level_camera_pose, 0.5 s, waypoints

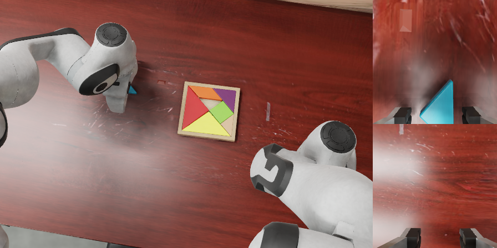R 289 1124 272, 0 100 0, 99 0 -11, 39. L -172 1209 543, -1 100 0, -14 -1 -99, 50. Camera 1226, 0 94 33, 100 0 0
R572781318500600500599500489039 L457802386499600500486499401050

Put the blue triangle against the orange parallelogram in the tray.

R572781318500600500599500489041 L457802386500600499486499401026
